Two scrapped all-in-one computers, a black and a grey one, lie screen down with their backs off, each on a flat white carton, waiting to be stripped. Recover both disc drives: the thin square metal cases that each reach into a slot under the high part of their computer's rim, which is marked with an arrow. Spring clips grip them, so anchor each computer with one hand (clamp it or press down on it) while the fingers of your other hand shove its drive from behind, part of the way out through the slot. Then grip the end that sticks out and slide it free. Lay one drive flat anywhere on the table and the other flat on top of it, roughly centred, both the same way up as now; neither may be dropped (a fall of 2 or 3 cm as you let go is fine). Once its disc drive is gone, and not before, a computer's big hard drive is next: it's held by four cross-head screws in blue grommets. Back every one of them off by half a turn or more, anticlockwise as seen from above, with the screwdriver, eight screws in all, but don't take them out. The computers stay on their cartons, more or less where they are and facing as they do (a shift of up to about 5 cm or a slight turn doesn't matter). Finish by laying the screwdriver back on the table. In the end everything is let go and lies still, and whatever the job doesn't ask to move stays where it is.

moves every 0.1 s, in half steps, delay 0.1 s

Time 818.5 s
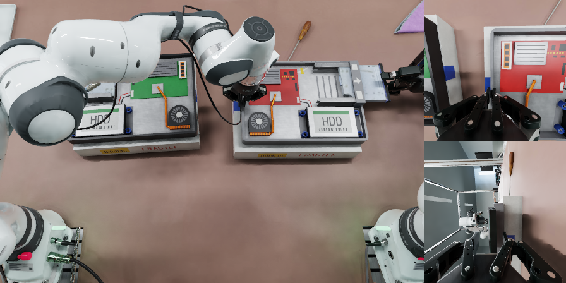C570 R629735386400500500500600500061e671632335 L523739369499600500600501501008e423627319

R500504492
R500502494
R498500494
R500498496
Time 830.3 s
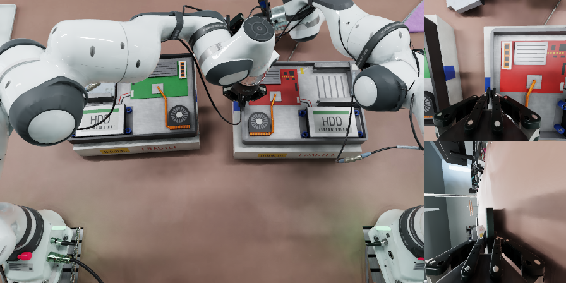C570 R508751447406535499535594500018e609673349 L523739369499600500600501501008e423627319

R504496500
R502496498
R502496498
R500496496
R500496496
R500496496
R500496496
R500496496
R500496496
R500496496
R500496496
R500496496
R502496496500498484522 L500498500500500498519
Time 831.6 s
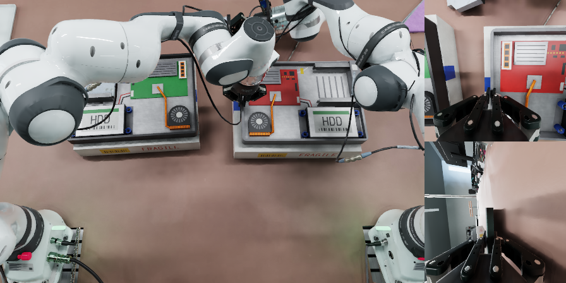C570 R508751447407536500536593500018e609672349 L523739369499600500600501501008e423627319

R504494496501498470522 L500496500500500498519
R506496496501500456535 L500490500500500498528
R506498496500500448526 L498486496498500500517
R506500496500500450532 L488458490498502502509
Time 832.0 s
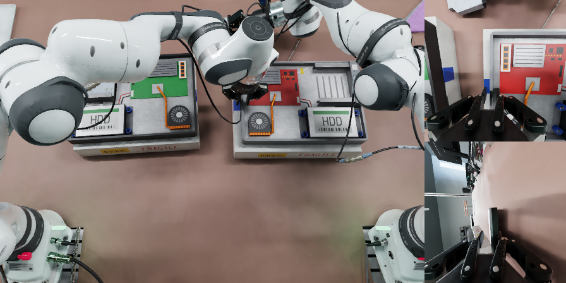C570 R509750447413549498549587501050e607668348 L524739371501600501600499501035e423627319

R508502498501502454520 L478430491
R510506500501502462517 L474422491
R516510502501502474522 L454412489494500506500
R522510501502502484518 L442410488492500506500
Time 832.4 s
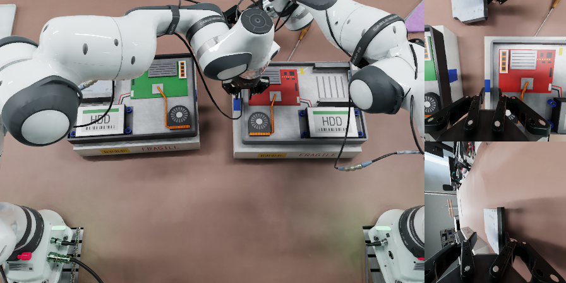C570 R509749446423564498564577501070e603662345 L523730373502600503600498501036e421623318

R522510501502502492517 L443426484492500506500
R542506503500502494500 L431432484492500506465
R562500502 L423438484492500506465
R562496502 L431452480492502506465
